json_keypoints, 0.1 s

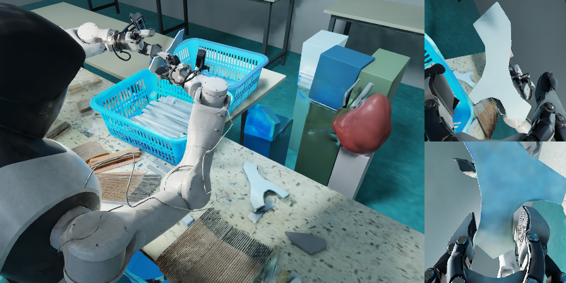R 552 136 408, 5 98 18, 1 18 -98, 55. L 622 216 430, 54 -84 -1, -42 -28 87, 102. Camera -126 -639 888, 60 49 -64, 63 -78 0
{"right": {"points": [545.7, 18.6, 386.4, 551.7, 129.7, 444.9, 552.7, 143.2, 371.4]}, "left": {"points": [556.9, 317.0, 431.4, 596.1, 199.0, 483.1, 647.0, 232.8, 377.2]}}

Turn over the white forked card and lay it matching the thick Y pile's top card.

{"right": {"points": [545.7, 18.7, 386.3, 551.9, 131.4, 435.8, 552.6, 141.6, 380.1]}, "left": {"points": [555.3, 321.6, 432.9, 594.9, 203.9, 485.1, 646.1, 237.8, 379.1]}}
